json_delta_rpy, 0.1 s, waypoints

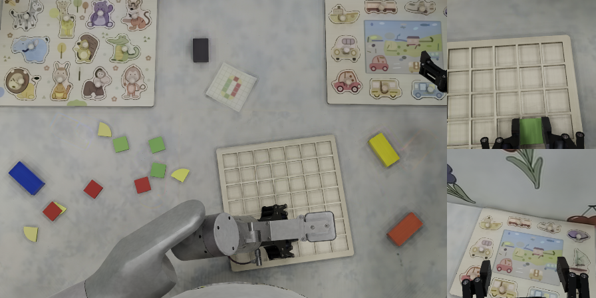R 463 -322 202, 80 23 -55, 27 -96 -1, 71. L 193 -95 28, 10 -56 -82, -99 -16 0, 23. Camera 146 19 1019, 19 1 -98, 4 -100 0

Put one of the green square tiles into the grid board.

{"left": {"position": {"x": -4.4, "y": -1.8, "z": -4.5}, "rotation": {"roll": 0.1, "pitch": 0.6, "yaw": -0.5}, "grip": 0.28}}
